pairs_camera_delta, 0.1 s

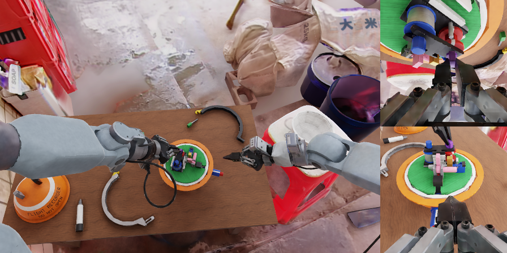R 116 102 839, -86 12 50, 16 -86 49, 0. L -39 82 860, 53 12 84, -49 -76 43, 7. Camera 1381, 0 -50 -87

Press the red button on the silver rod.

R: position x=+0 y=+0 z=+0 rotation rx=+0.1 ry=+0.0 rz=+0.0 | L: position x=+0 y=+4 z=-2 rotation rx=+0.0 ry=-4.3 rz=-7.4 grip=-7
